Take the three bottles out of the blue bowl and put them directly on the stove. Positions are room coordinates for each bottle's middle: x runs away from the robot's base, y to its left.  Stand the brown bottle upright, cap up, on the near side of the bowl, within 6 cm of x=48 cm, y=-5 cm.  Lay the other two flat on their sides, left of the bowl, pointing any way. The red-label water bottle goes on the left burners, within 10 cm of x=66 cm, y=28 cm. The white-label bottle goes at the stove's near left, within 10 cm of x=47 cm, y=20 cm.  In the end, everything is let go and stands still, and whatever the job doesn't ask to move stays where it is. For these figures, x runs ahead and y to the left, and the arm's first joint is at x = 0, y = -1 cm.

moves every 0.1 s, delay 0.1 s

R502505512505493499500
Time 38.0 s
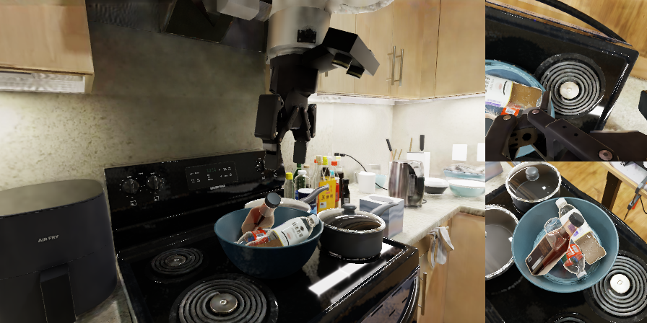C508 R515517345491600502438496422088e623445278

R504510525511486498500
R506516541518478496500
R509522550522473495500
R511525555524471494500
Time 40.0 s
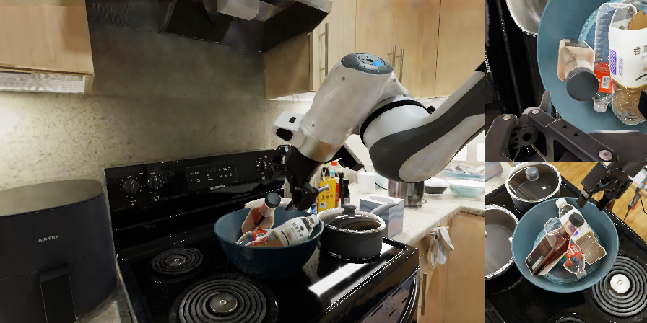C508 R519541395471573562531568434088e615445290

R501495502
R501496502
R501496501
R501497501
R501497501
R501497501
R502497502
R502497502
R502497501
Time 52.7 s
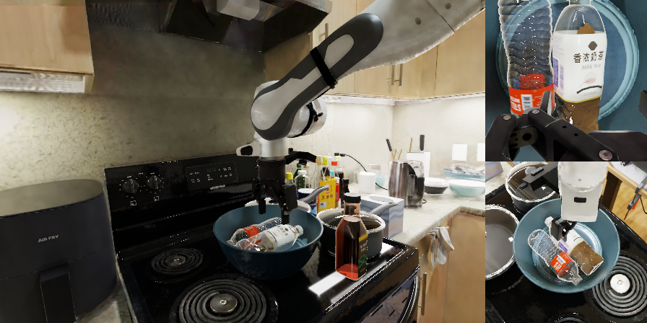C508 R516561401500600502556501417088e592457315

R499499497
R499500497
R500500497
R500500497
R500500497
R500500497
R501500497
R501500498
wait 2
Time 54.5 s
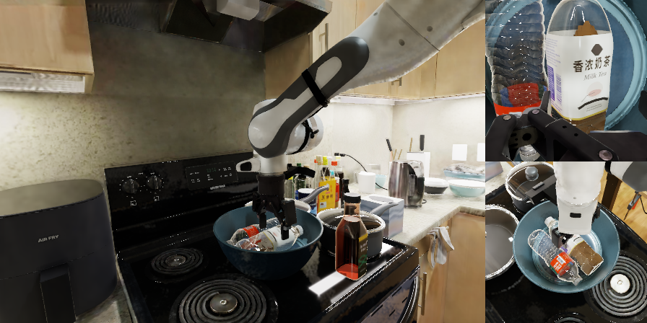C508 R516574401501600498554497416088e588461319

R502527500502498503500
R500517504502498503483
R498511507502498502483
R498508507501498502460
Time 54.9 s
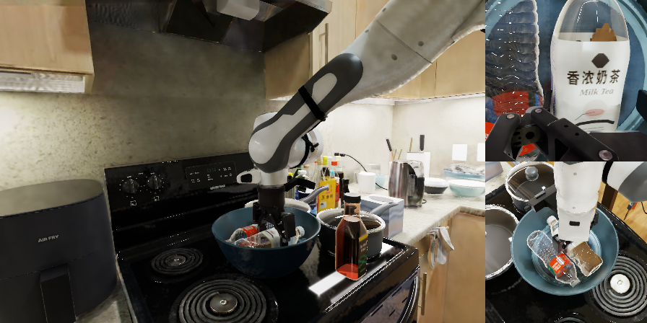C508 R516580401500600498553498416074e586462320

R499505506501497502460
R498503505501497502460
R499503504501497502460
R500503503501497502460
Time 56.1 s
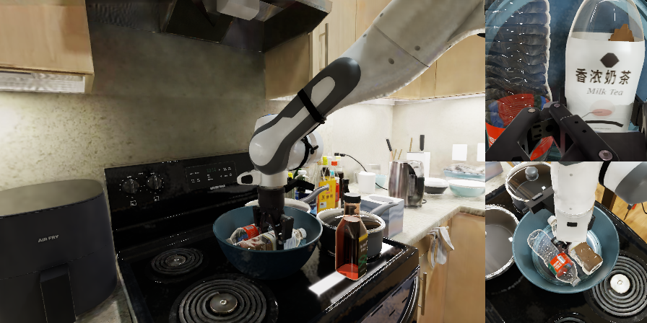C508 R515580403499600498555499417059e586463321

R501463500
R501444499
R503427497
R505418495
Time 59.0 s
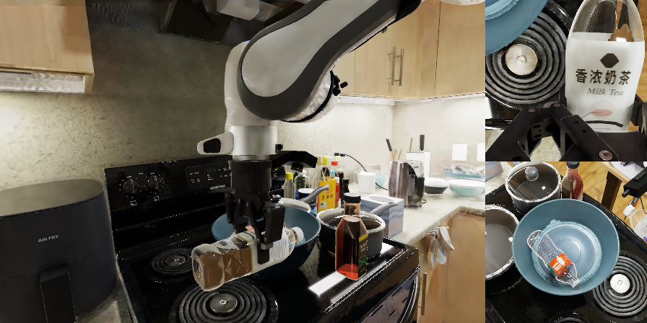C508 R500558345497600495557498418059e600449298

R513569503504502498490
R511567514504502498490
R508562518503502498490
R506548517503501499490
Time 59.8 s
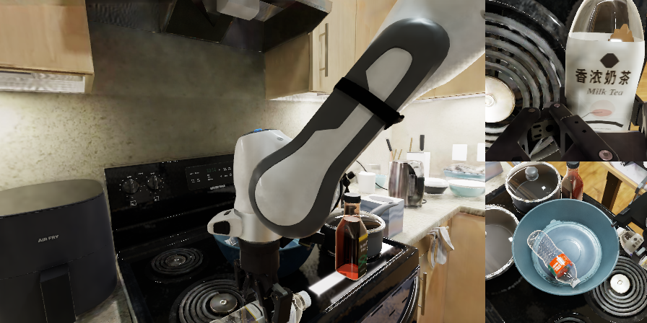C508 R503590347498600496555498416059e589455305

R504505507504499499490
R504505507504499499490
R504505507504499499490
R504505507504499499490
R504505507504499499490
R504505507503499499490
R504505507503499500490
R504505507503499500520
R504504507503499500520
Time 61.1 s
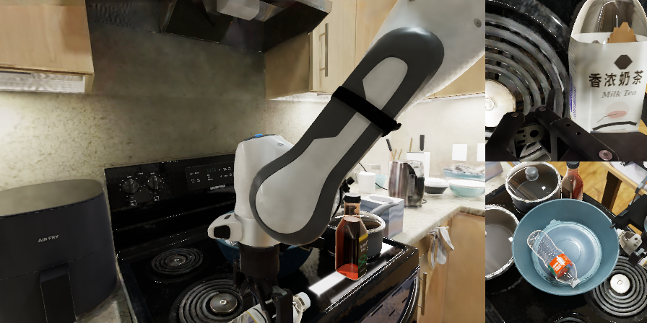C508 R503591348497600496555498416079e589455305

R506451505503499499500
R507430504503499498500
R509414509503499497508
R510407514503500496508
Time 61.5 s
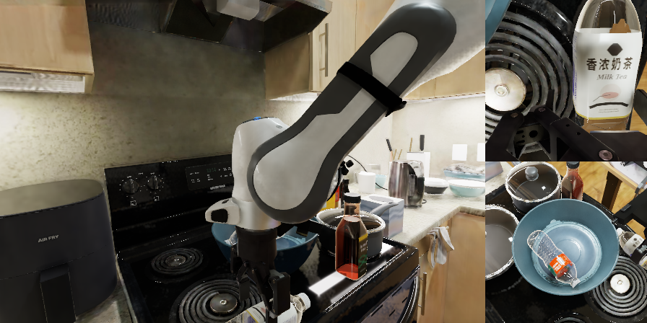C508 R501578349496600497555500416083e593452303

R510423536503500496505
R509443557503500496500
R508469576502500495500
R505488587502500494500
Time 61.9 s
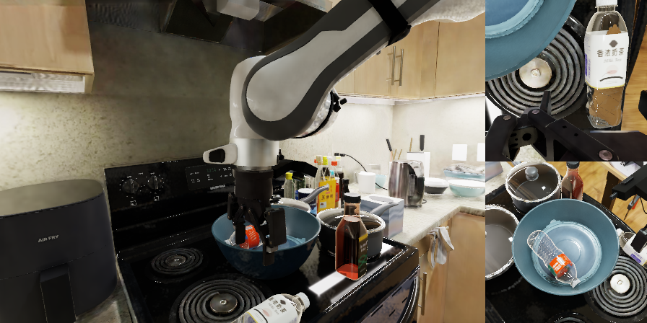C508 R502557361496600499554502416088e598450301

R501498591502499494500
R497503591501499494500
R495502591501499494500
R494500591501499494500
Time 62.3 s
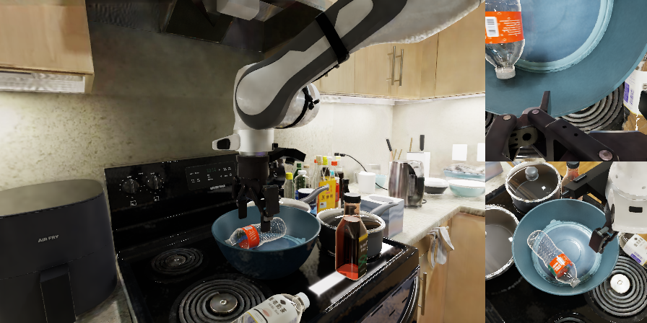C508 R502556387497600500554502416088e592456312

R494502586502499494500
R494506581502499494500
R495514560502499494500
R497519541501499494500
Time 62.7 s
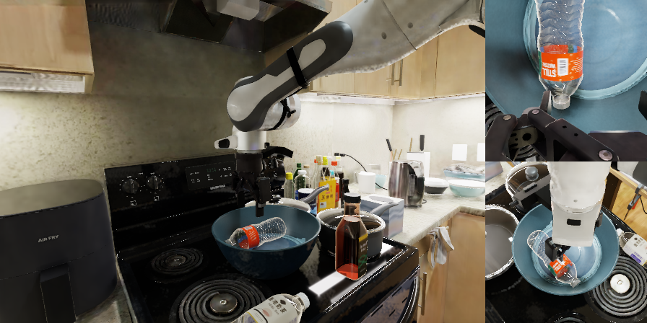C508 R500558410497600500554502416088e584466324

R499514523501499494500
R501506512501499494500
R503498506502499495500
R505493503502500495500
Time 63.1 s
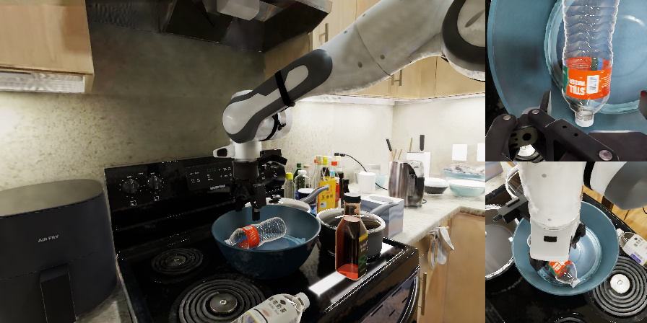C508 R498564415498600500554501416088e581472329

R506493502502500495500
R507494501502500495500
R507495501502500495500
R508496500502500494500
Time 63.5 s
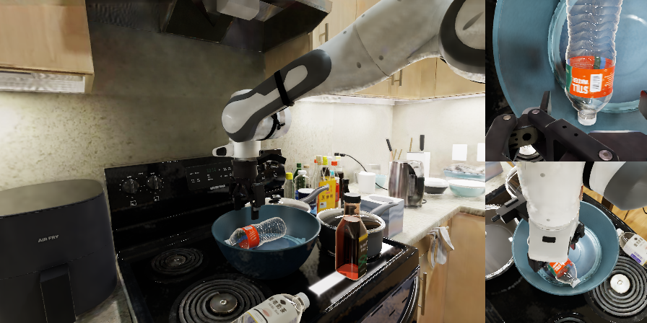C508 R498563415498600500554501416088e580472329

R508496500502500494500
R508496500502500495500
R507496500501500495500
R507496500501500495500
R507496500501500495500
R507496500502500495500
R507496500502500495500
R506496501502500496500
R505496500501500496500
R505496500501500496500
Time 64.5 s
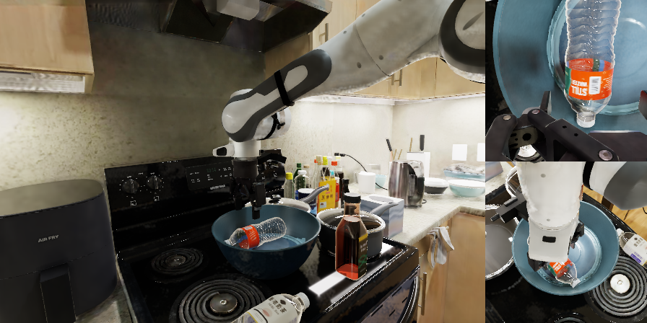C508 R499563416499600500554501416088e580472329

R505497500501500496500
R504497500502500496500
R504498500502500496500
R503498500501501497500
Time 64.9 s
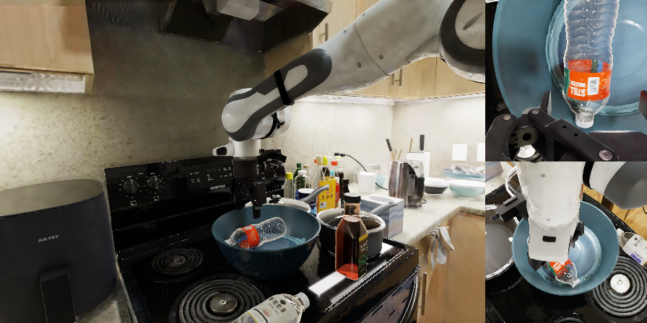C508 R499562416500600500555500416088e580472329

R503498500
R503498501
R502498501
R502499501
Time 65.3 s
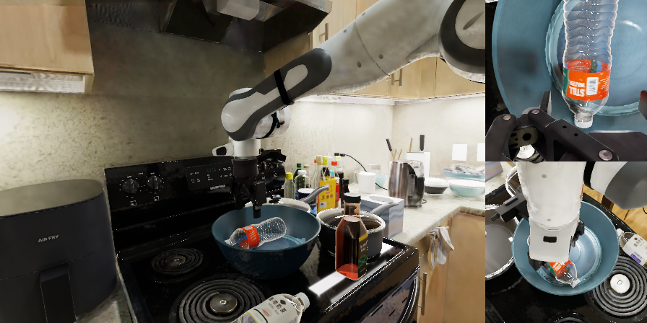C508 R499562415501600500555500416088e580473330

R502499501
R502499501
R503511501
R503523501502501498500
R503534501
R502540501
R502539501
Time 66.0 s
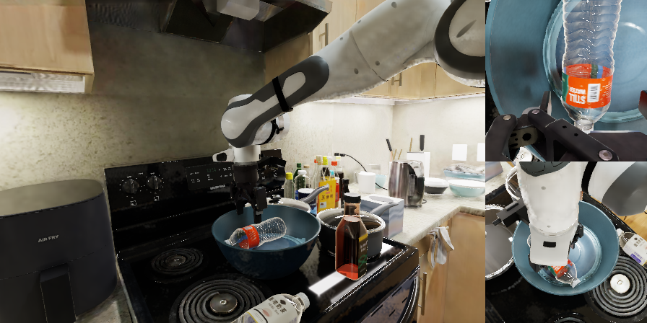C508 R500569416502600499555498417088e579475331

R502536500
R502529500
R503525500
R502516500
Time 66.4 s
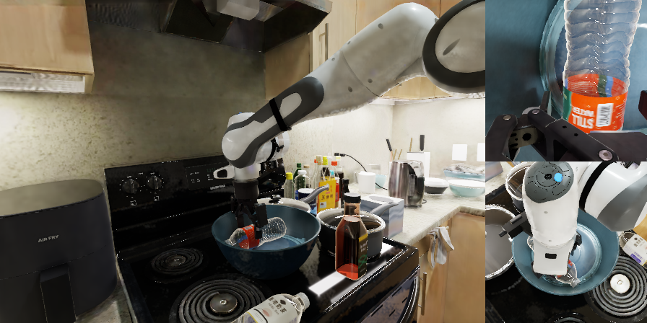C508 R500580416503600499555498417088e578478332

R502508500
R502503500502502500460
R502500500502502500460
R502500500503502500460
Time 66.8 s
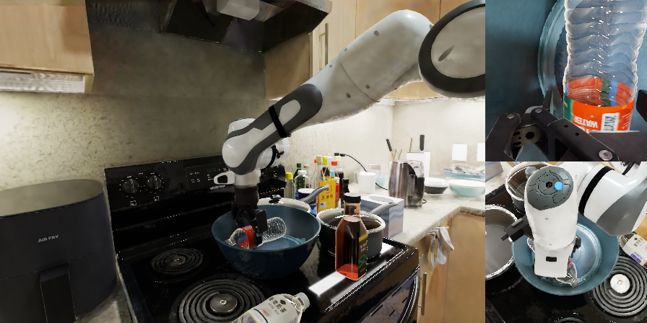C508 R500582416503600499555498417074e577479333

R502500500503502500460
R502500500502501500460
R502500499502501500460
R502500499502501500460
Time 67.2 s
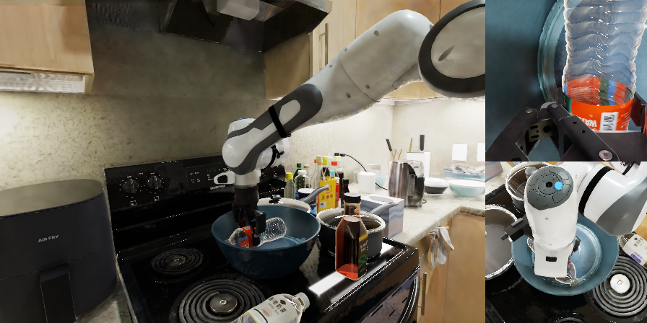C508 R500582416503600499555498417063e577478333

R502500499502501500460
R502500499
R502500499
R502500499
R502500499
R502489498
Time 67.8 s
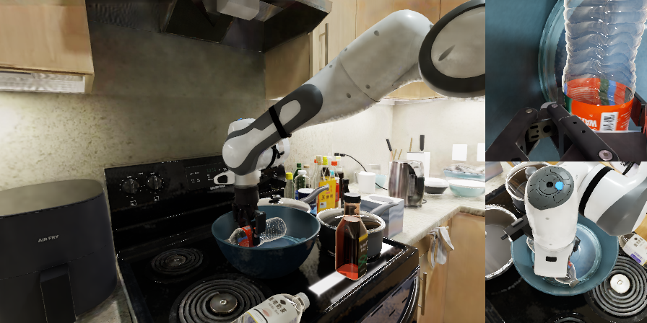C508 R500582416503600500555499416063e577478333

R502478498
R502458498
R503442498
R505429496
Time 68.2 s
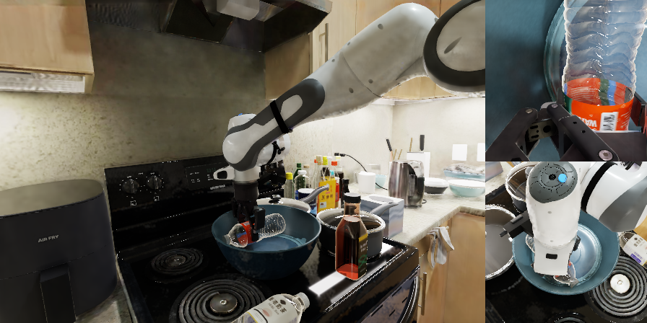C508 R499575417501600502555501416063e579475331

R504422496
R504431497
R503442497
R502465498
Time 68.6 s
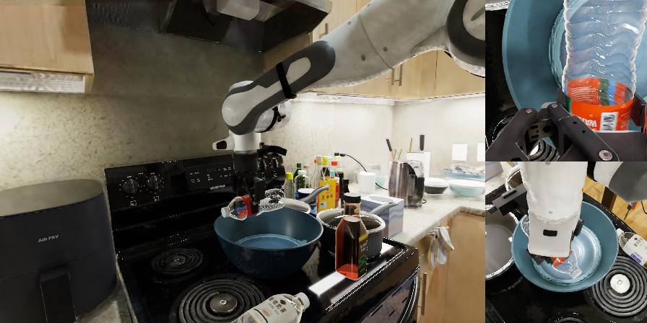C508 R500553416501600503554502416063e581471328

R501483499
R501495499
hold
hold
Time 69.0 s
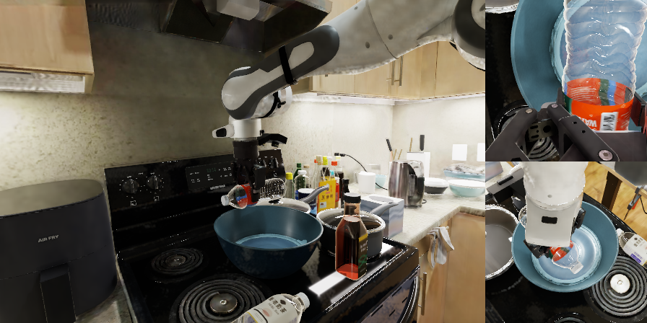C508 R500549416501600503554502416063e582469327

hold
R494492491498504498490
R487485484499507499490
R474473469499513500490
R465464457500517501490
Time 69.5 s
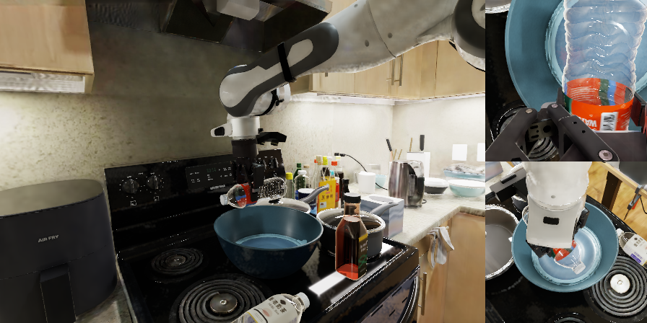C508 R498547412503600502549500413063e581469326

R459457445499520501490
R457453439499521501490
R457455436499523501490
R456460436499524502490
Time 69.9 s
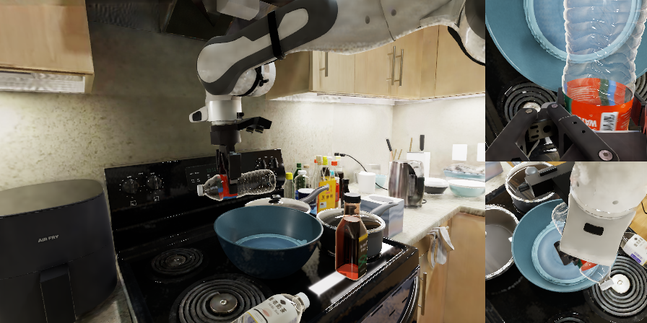C508 R485535395502600501529501404063e578468320

R455469435499525502490
R454475434499526502490
R454486433498527501490
R453495433498528501490
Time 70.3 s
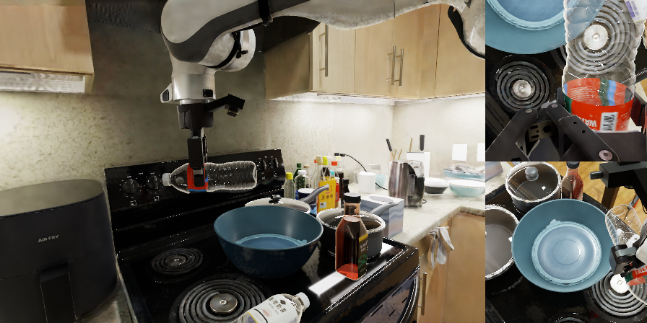C508 R471527375501600502502502400063e574468314

R464523452498520501490
R476549470498513501490
R490570492499506501490
R501581504499503501490
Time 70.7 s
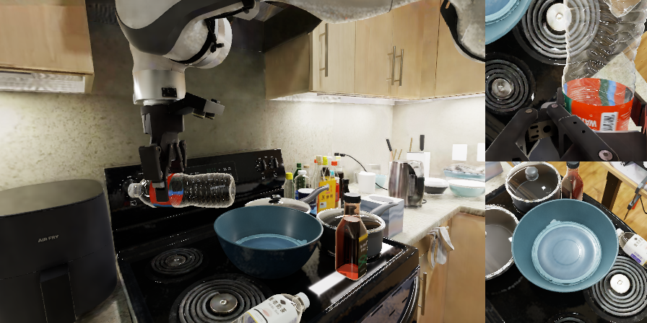C508 R461535361501600501485501401063e570469310

R508583508
R511581508
R513578507
R513577506
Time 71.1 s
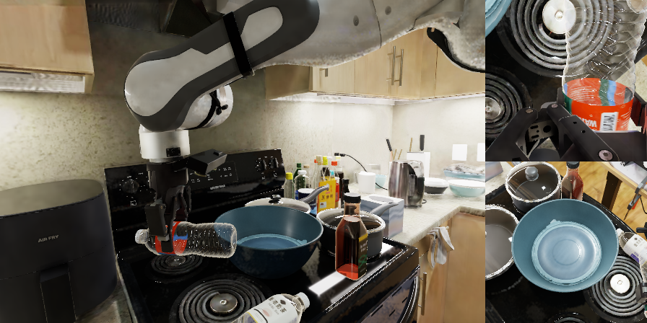C508 R463561364502600500483501401063e568472312

R513569507
R514561509
R512546509
R510535509
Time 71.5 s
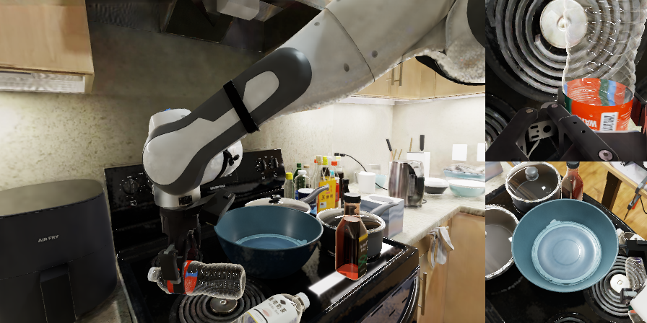C508 R466582366502600500482500402063e566475314

R507525507500498502490
R505520505500498502490
R503512504500497502490
R502507503500497502490
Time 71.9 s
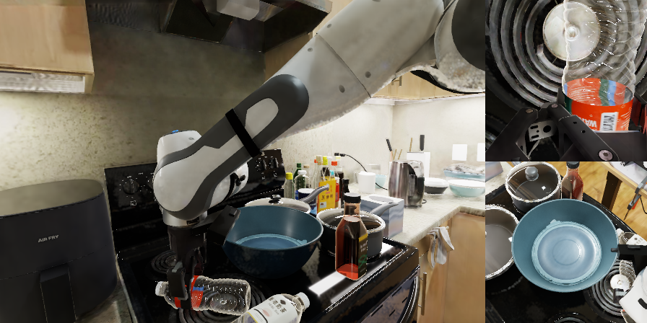C508 R468589367502600500482500402063e566477316

R502505503500497502490
R502504502500497502490
R502504502500498502490
R502504502
R503504502
R503504502
R503504502
R503504502
R503504502
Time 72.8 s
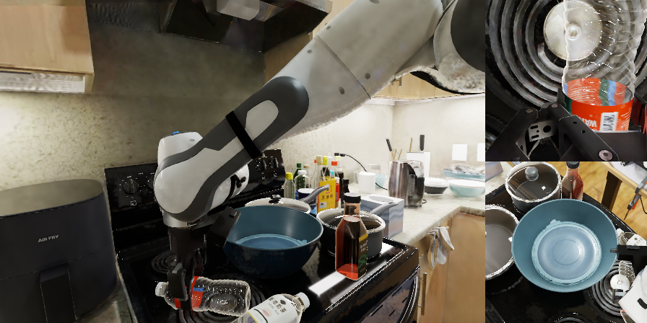C508 R467589368501600500482501402063e566477316

R503504501
R504504500
R504504499
R504504498
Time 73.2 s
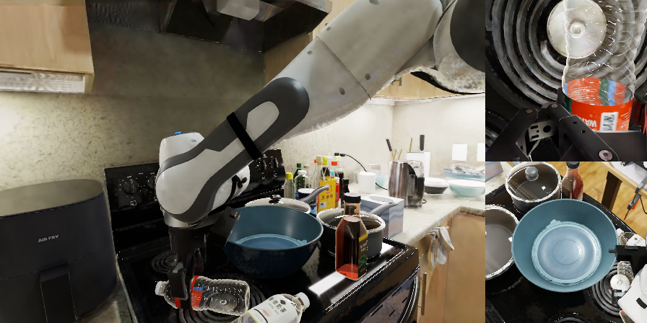C508 R467589368500600501483501402063e566477316

R504503498499499500519
R504503498499499500519
R504503498499499500519
R503501499499499500512
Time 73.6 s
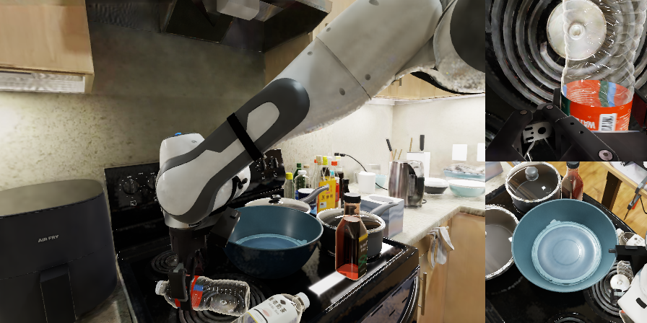C508 R468590368500600501483501402079e566477316

R501486499
R500472499
R502447496
R505426492
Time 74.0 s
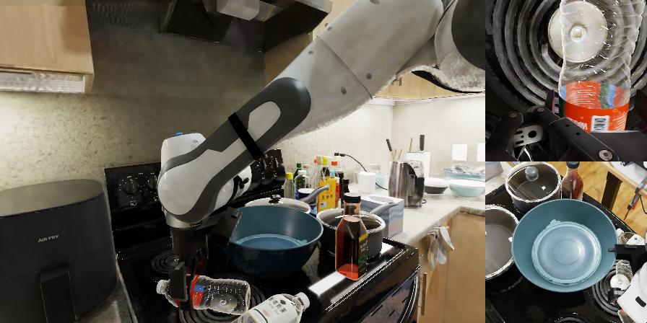C508 R468587369499600501483501401082e568474315

R510411486499499500505
R512404482498499499505
R513416482498499499505
R513431483
